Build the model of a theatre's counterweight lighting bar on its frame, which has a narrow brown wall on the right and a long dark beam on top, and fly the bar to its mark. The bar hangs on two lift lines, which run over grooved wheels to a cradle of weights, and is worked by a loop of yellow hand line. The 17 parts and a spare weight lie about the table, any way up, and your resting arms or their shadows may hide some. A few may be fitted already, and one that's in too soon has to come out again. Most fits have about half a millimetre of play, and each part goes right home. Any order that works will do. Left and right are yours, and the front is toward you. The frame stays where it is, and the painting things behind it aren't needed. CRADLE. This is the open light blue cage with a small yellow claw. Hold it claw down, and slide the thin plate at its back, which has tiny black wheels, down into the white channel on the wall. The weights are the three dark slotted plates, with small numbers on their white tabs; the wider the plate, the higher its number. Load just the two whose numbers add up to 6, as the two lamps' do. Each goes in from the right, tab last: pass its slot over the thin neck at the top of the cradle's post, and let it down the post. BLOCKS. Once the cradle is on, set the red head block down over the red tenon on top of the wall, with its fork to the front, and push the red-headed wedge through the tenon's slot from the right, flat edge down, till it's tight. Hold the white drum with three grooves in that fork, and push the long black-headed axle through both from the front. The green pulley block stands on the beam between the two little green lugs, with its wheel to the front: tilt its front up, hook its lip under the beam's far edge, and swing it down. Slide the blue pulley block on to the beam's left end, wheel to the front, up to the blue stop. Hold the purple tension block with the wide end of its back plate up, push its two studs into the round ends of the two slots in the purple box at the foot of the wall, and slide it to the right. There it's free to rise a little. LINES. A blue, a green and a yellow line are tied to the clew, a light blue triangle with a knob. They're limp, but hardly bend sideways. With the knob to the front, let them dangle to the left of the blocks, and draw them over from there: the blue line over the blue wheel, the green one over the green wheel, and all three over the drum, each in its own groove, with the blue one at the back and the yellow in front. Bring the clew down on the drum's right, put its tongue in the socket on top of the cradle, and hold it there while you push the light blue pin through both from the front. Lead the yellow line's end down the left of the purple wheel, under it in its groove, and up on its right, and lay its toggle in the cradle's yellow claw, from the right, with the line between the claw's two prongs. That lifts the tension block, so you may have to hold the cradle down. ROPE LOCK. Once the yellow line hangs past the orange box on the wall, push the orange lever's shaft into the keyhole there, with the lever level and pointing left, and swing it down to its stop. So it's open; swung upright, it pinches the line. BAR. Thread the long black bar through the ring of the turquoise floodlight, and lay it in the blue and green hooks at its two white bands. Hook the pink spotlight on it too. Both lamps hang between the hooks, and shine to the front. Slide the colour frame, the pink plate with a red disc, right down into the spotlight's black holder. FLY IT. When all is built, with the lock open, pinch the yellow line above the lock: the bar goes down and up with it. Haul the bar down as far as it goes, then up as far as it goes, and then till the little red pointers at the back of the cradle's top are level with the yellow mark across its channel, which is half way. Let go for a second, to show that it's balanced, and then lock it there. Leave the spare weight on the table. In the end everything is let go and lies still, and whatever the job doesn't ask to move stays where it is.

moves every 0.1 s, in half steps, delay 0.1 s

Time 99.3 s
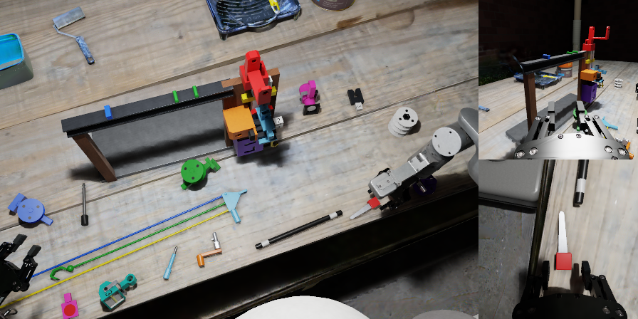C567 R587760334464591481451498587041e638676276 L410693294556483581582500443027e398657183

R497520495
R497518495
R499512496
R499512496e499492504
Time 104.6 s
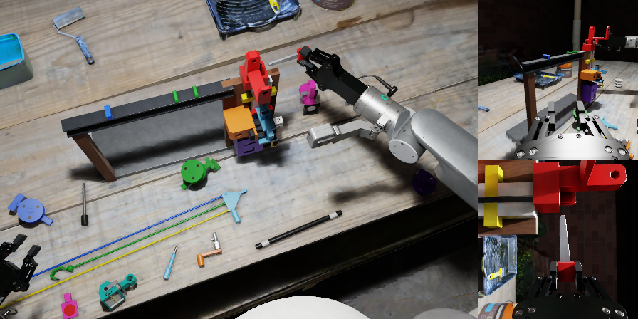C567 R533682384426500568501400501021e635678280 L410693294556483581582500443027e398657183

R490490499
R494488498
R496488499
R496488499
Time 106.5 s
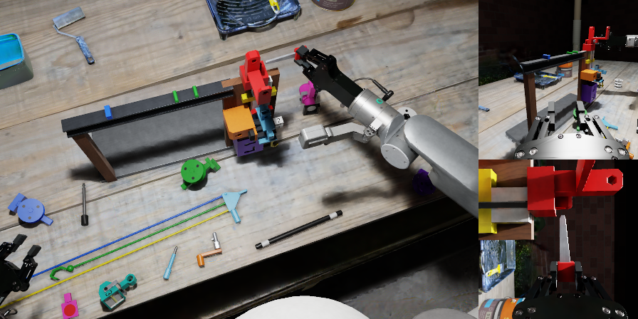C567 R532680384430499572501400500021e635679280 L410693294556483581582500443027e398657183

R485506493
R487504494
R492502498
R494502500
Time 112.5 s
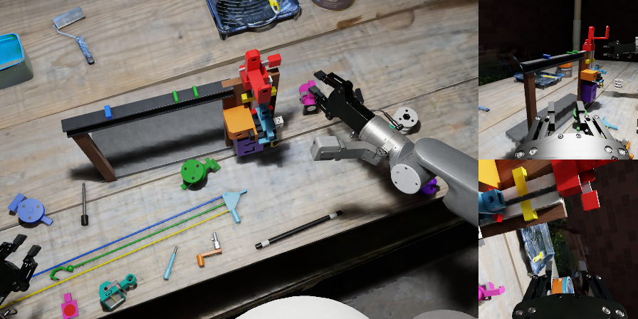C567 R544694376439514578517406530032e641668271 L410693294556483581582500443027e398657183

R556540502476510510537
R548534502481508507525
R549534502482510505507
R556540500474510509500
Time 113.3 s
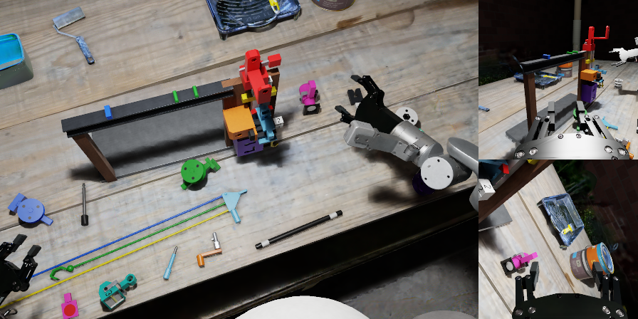C567 R564708377446531579535423554069e643658266 L410693294556483581582500443027e398657183

R548532502480508504500
R556538500476510510500
R551532503481510507500
R550534500481508507500
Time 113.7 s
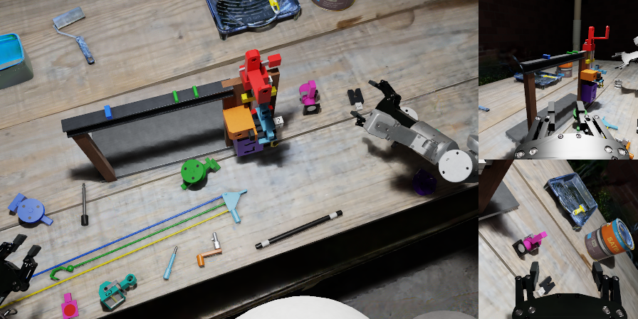C567 R573714378449539577543434562069e643655264 L410693294556483581582500443027e398657183

R556538500476510510500
R550532500480508504500
R548532502481508507500
R558540501476510510500
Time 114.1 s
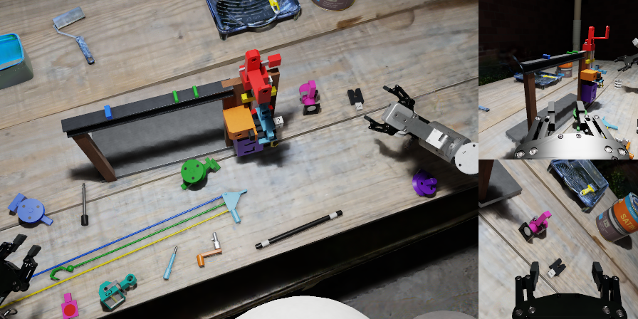C567 R583720378451547573551447568069e643655263 L410693294556483581582500443027e398657183

R548534500481508507500
R546532501481510507500
R552540499474510511500
R546532501479508506500
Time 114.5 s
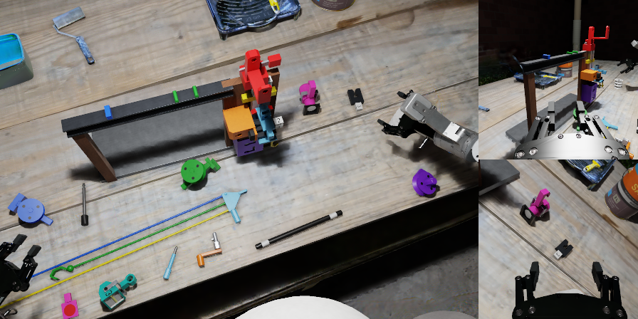C567 R593728378452556568559463572069e643656264 L410693294556483581582500443027e398657183

R547532504481510507500
R552536501476510511500
R546530501481508507500
R543528503483508507500
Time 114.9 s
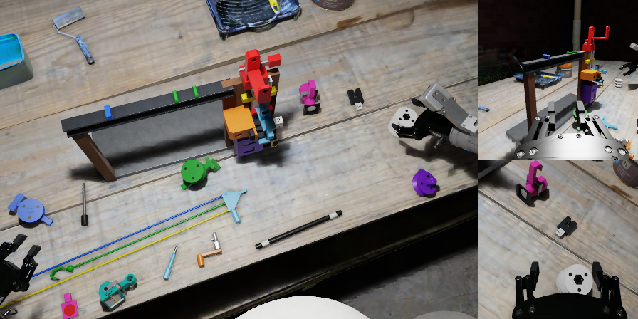C567 R604735378453563562565478572069e643659266 L410693294556483581582500443027e398657183

R542530500481508509500
R543528503483510507500
R524516503490506505500
R520514502490504505500
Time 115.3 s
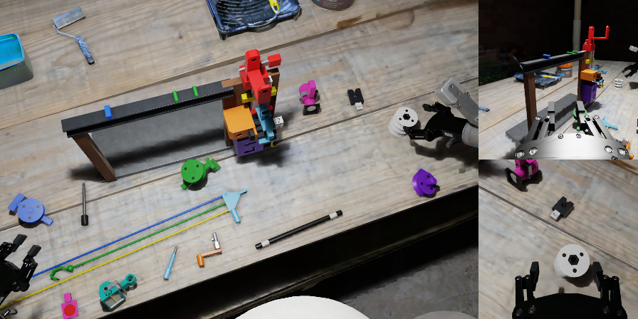C567 R611739378453567558570488571069e643663268 L410693294556483581582500443027e398657183

R518512501490504505500
R518512503493504504500
R514508502495502503500
R512508502495502503500
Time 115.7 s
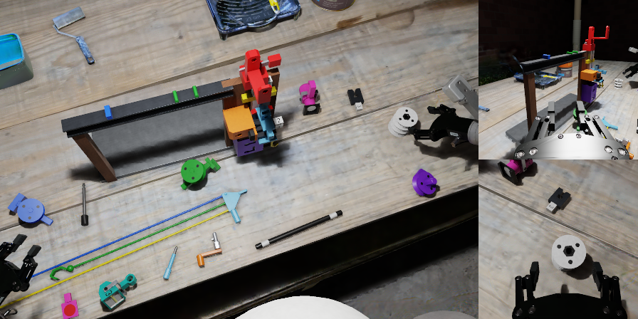C567 R614742379452569555572495569069e642666269 L410693294556483581582500443027e398657183

R512506502495502503500
R510508501495502503500
R510506501495502503500
R506506500
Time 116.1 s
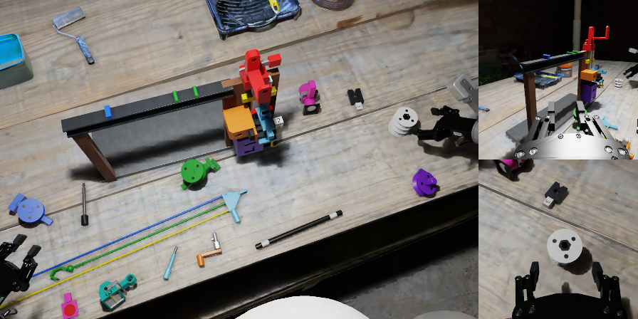C567 R617743379452570553573499568069e642667270 L410693294556483581582500443027e398657183

hold
hold
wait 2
R493516510498488501500
R484530520498476501500
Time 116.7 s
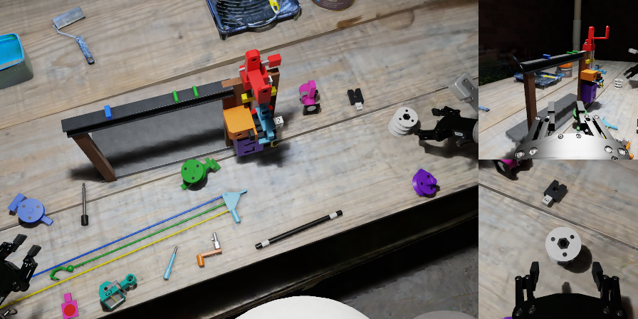C567 R617745378450572549570499571069e640671273 L410693294556483581582500443027e398657183

R474530530501478504500
R479522527501482504500
R483516522501486502500
R486512519501494502500
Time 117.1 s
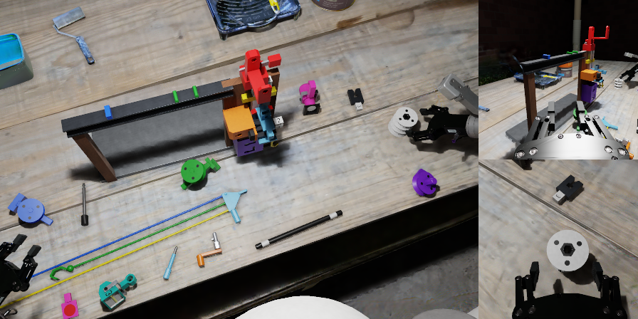C567 R614751383443571541559501581069e634681281 L410693294556483581582500443027e398657183

R488510513
R489510509
R489510507
R494506505
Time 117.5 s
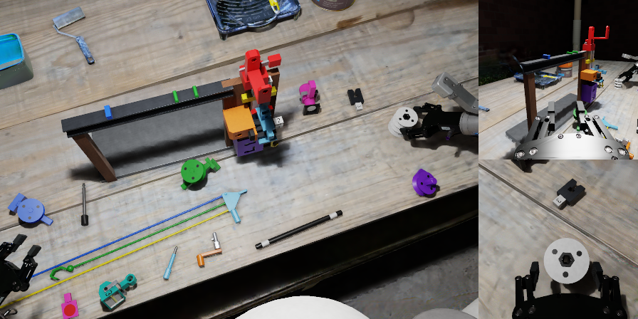C567 R611753385442570541558501581069e631684284 L410693294556483581582500443027e398657183

R496506505
R496508507
R492510506
R497504503500500500460
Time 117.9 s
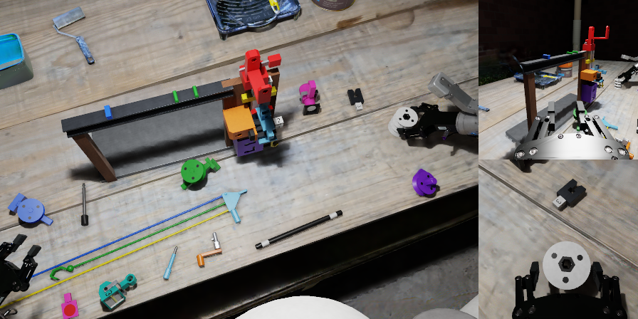C567 R610755386442570541558501581069e630685285 L410693294556483581582500443027e398657183

R499502502500500500460
R500500500500500500460
R500500500500500500460
R500500500500500500460
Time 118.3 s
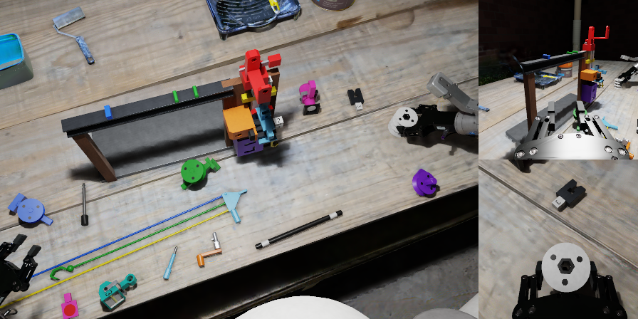C567 R610755386442570541558501581056e630685285 L410693294556483581582500443027e398656183

R500500500500500500460
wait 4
R498472499 L500520508487492502509
R494444500 L499542518473486506509
R480430502510494495490 L504546516469486505506
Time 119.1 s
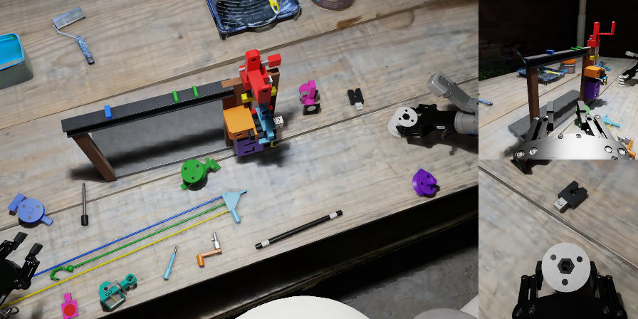C567 R609751385442571540558502581056e631683284 L410698297552492585585497448034e398654183

R466432502518486489490 L504538514474488505500
R468450497516486490490 L503530509480492504500
R468452497516486490490 L501530511482492505500
R461448499518484489490 L500536513477490506500
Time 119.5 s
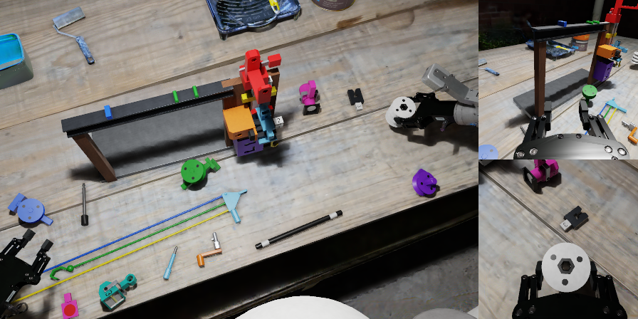C567 R602740385443570542550488586056e636678280 L410705299544508589590492456036e399649183

R460446501518486489490 L503532511480490504500
R458444500518486489490 L503530511480490504500
R456442499520484489490 L502534513477490506500
R458446500519484491490 L502530513479492506500
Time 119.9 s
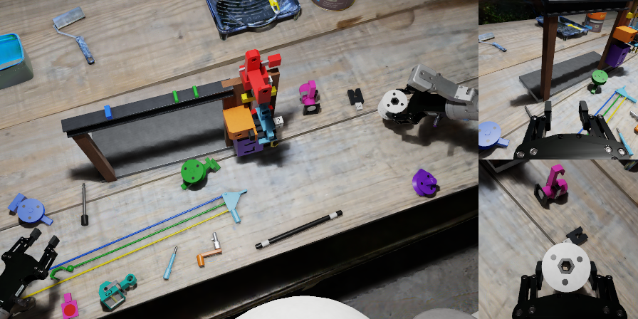C567 R592728385443569545537472589056e638673277 L410713302535527590593488467036e400646183

R458446500517486491490 L503530511480490504500
R456440499520484489490 L502534513478488504500
R458442500519486491490 L505530512480492504500e497512497
R460444501518486489490 L505528512482492505500e495520496
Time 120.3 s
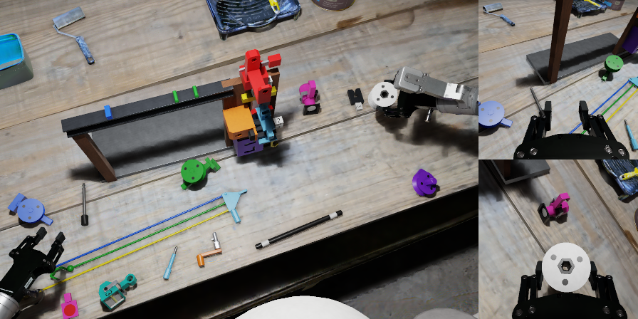C567 R585719384443567547526460588056e639671276 L410720304528540587596487475036e400646184

R456442501519484487490 L503528518482490505500
R454442501519484491490 L506524516482490505500
R452444498519484493490 L506526516482490503500
R452442498519484491490 L506532516478490504500
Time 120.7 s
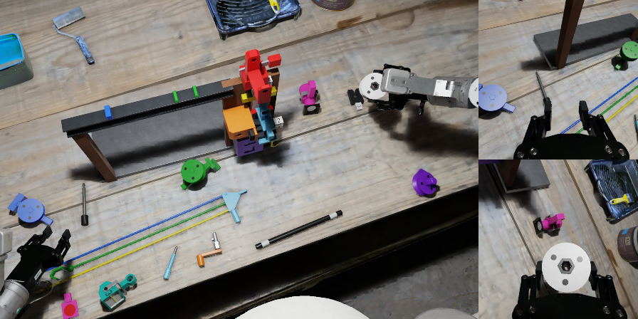C567 R577710384444566550513448584056e638671277 L409727307519554582598488485036e398652184

R454446499517484491490 L506530514480492502500
R452446498517484491490 L506526516482492503500
R449440497520484489490 L502532515480488504500
R453444496519484491490 L505524518485490502500
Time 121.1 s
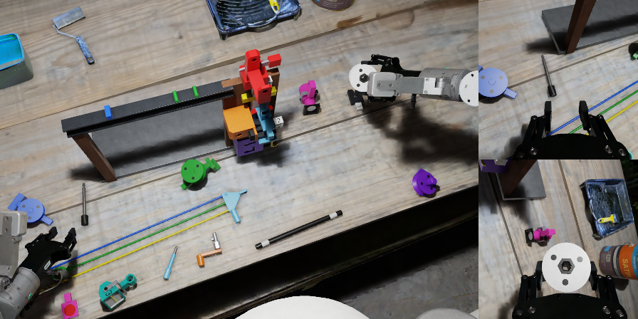C567 R567700384444565551499437578056e637671279 L409735309511568573599490495036e397665186

R453446496519484493490 L506524521485490502500
R451444496520484489490 L502526521480488504500
R454446494517484491490 L508518523485492502500
R452444494517484493490 L509518526487492502500
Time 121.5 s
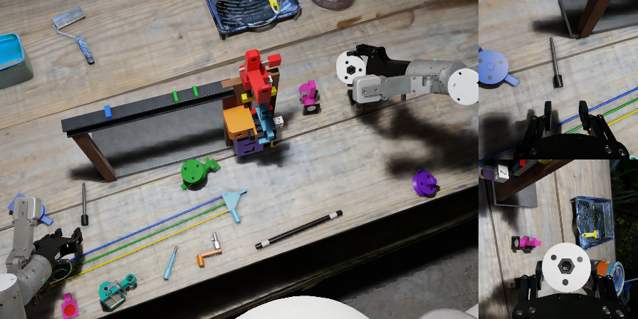C567 R558689383442562553484428567056e634672283 L409742312502579561600494505036e398685194

R451442496520484489490 L504530520480488504500
R454446494519484491490 L510524522483490501500
R454446493519484491490 L507522525483492501500
R450444491520482489490 L502530521478490504500e506520571
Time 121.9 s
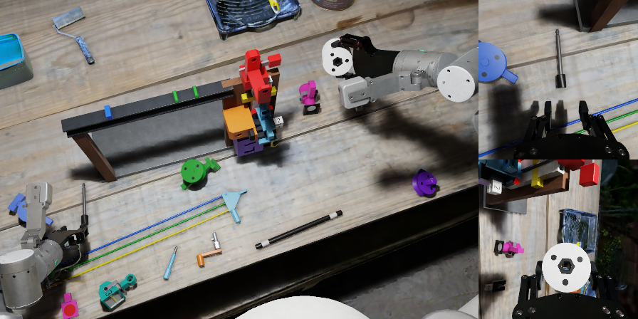C567 R550681382442560554473422557056e631673288 L409748314496587550599497513036e400695203

R454450493517484493490 L508524521484492504500e501500561
R454450493517484493490 L500504515494496505500
R451448489520482489490 L500496508
R457454491517486491490 L501496504
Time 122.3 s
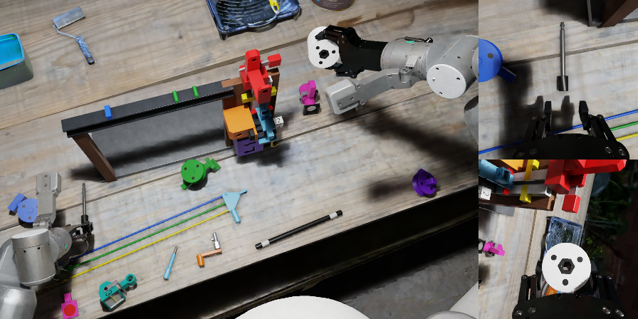C567 R541671381439558555460419542056e627672293 L409751316492590543599500517036e400696211

R458454487517486491490 Le487472502
R450450485521482487490 Le485466502
R458456487517484491490e487476515 L492496500
R457458483517484493490e490472512
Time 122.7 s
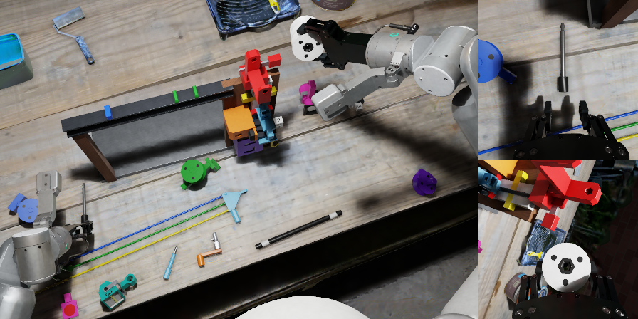C567 R532663378438556554450418528056e622670298 L409751316492590543599501517036e399693211

R457450483522482488490 L502502499
R463460485517486491490 Le489472501
R460464480517486491490 Le487470500
R454460474522482488490 L494496500
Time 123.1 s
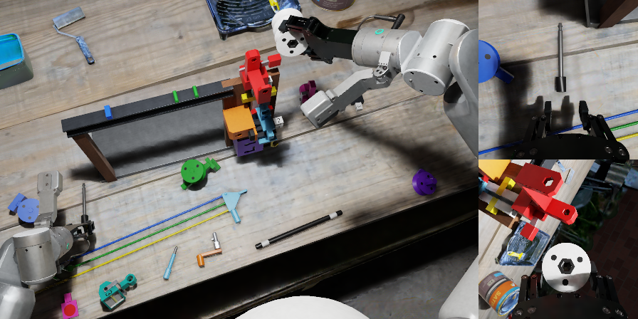C567 R525656375437554555441420512056e620666300 L410751316492590543599501517036e398691212

R463468476517484493490e494472505
R470478474515486492490e502472499
R475480472518488489490
R470478468517486491490 Le492478500
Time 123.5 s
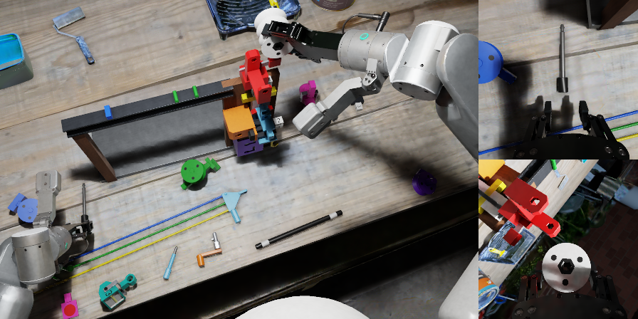C567 R518651370434552554435424495056e618662302 L410751316492590543599500517036e397690212

R480488482509492497490 Le491476502
R491496483507494498490 L496498501
R492502479505494497490e514486489
R494504479505496497490e514484488
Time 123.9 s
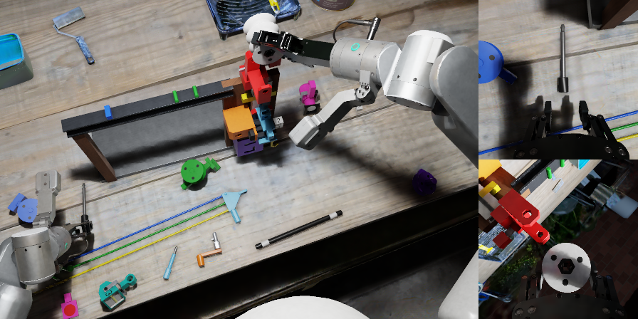C567 R514651365433552553433427487056e618661301 L410751316492590543599500517036e397687212

R498498485507498498490
R498498487
R497500489502498499490 Le496482501
R497500489504498499490 Le494482500
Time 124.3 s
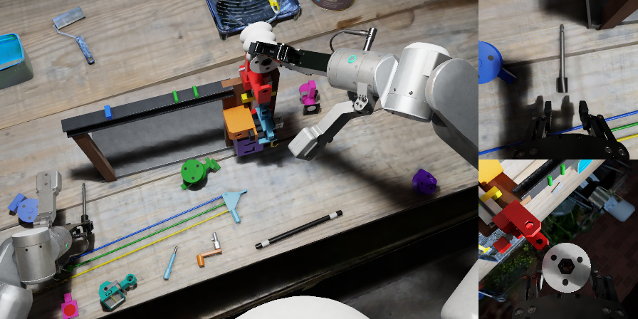C567 R513651362433551553433428484056e620660300 L410751316493590543599500517036e396687212

R496502486504498499490 L496496499
R497502491502498499490
Re506488493
Re506488493
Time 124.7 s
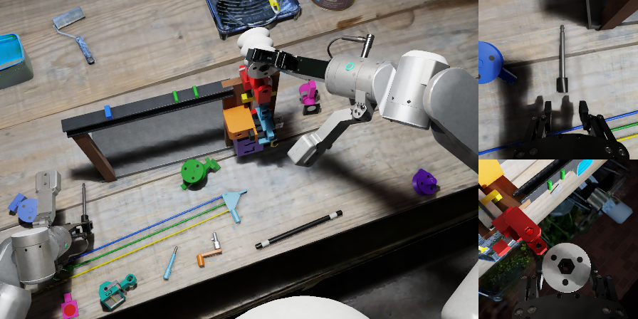C567 R512652360432551553432429482056e620659300 L410751316492590543599500517036e396685212

R504494501
R502494501
R502496501
hold
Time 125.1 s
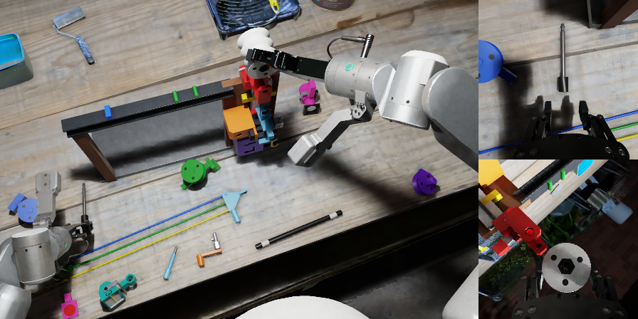C567 R513652360432551553432429481056e621658299 L410751316492590543599500517036e396685211

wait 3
L498514506514500502500
L498526512526500504500
L499542502526500504500
L499540502524500503500
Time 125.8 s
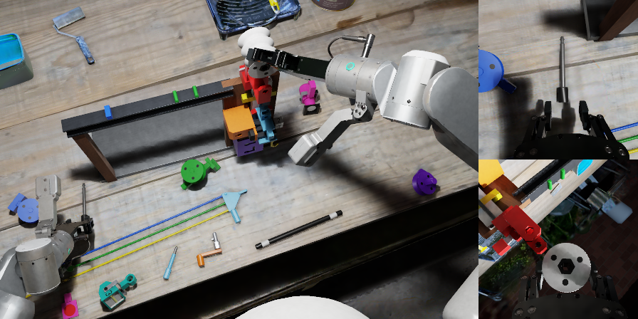C567 R513651360432551553432429481056e621658299 L409753320490581558599500517036e396685207

L499530496512500502500
L499526498
L498520506
L502518509
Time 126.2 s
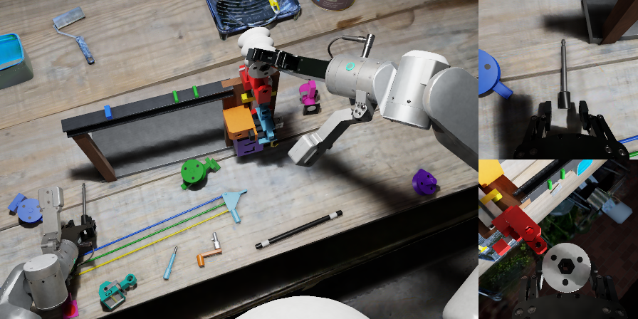C567 R513651360432551553432429481056e621658299 L409758320490577562599499517036e396686205

L502516507
L501512504
L501512504
L500514506
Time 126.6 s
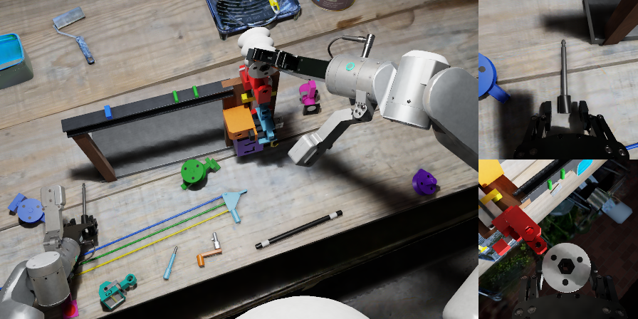C567 R513651360432551553432429481056e621658299 L408760322490577562599499517036e396688207

L502514509
L501510504
L501504502500502500465
L500502500500500500465
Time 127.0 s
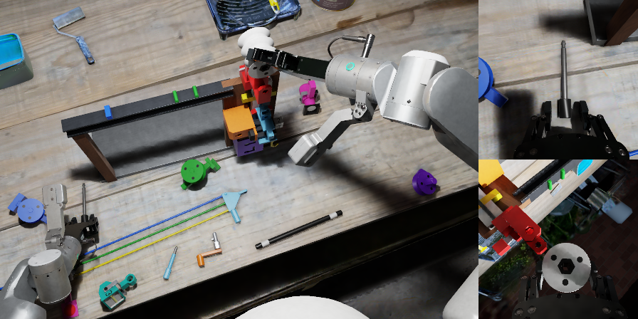C567 R513651360432551553432429481056e621658299 L409762323490578562599499516024e397689208

L498502499499500502477
L500502500499500502486
L500502500500500500486
L502502499500500500486
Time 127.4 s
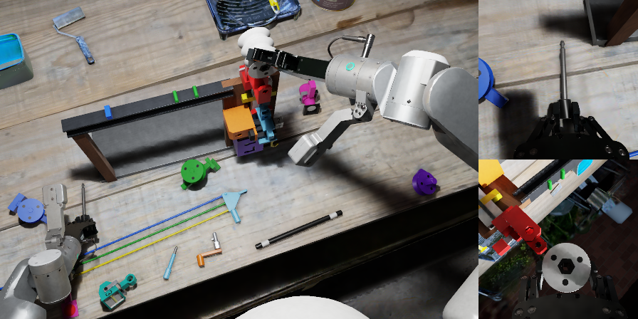C567 R513651360432551553432429481056e621658299 L409762323490577563599500517015e397688207

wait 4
R500516500 L503476497
R500534500 L508450494
R502530501 L528440492505500489490
R502512501 L548450485509498476490
L541468483506498479490
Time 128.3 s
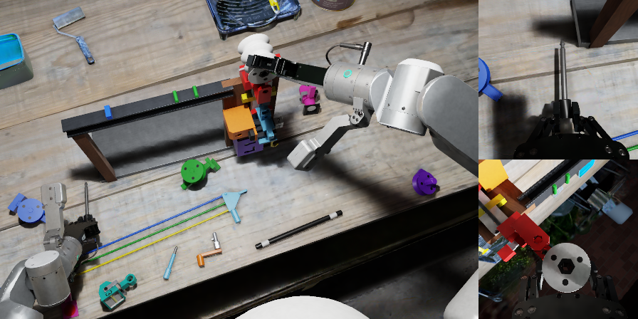C567 R513655360432551553432429481056e622659298 L415753320497577564598490517015e396685204

L541470487506498479490
L555462491508498473490
L544468492506498479490
L543466496506498479490
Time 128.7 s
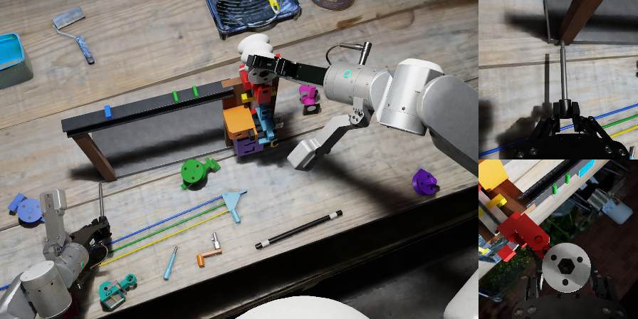C567 R513655360432551553432429481056e622659298 L425747318508574567595474518015e395682200

L553458497508498473490
L544462499508498480490
L542464498506498479490
L552458499508498473490
